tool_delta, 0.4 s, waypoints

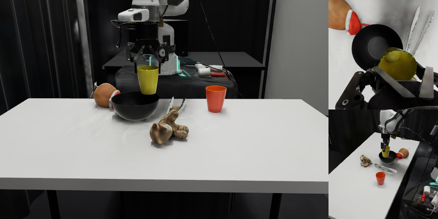R -57 210 943, 0 100 0, 100 0 -1, 77. Camera 373, 0 34 94, 100 1 0

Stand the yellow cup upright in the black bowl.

R504456537500500500460
